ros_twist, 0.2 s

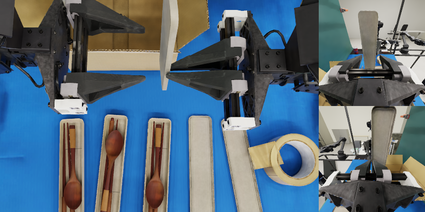R -10 -16 321, -2 100 -1, 100 2 1, 2. L 9 36 334, 2 -100 -4, -100 -2 -1, 60. Camera -135 12 681, 21 -2 -98, 1 -100 2

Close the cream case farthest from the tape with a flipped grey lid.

right_twist: {linear: {x: 0.000, y: 0.000, z: 0.000}, angular: {x: 0.00, y: 0.00, z: 0.00}}
right_gripper: {position: 0.000}
left_twist: {linear: {x: 0.001, y: -0.003, z: -0.001}, angular: {x: 0.01, y: 0.02, z: 0.01}}
left_gripper: {position: 0.061}
